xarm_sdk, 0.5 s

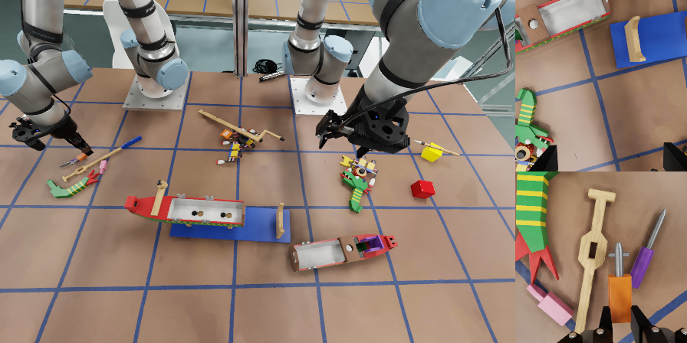R 358 -540 40, -2 -2 -100, -60 -80 3, 20. L 518 245 293, -2 -6 -100, -22 -97 7, 88. Camera 816 17 706, -50 7 -86, 2 100 6
right.set_servo_cartesian([357.8, -540.5, 39.8, 178.4, -0.1, -37.2])
right.set_gripper_position(188)
left.set_servo_cartesian([517.9, 244.9, 292.9, 176.2, 0.5, -12.9])
left.set_gripper_position(850)

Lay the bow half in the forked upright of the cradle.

right.set_servo_cartesian([357.7, -540.4, 39.6, 178.4, 0.0, -37.2])
right.set_gripper_position(0)
left.set_servo_cartesian([604.6, 275.6, 216.1, 168.1, -8.6, -40.4])
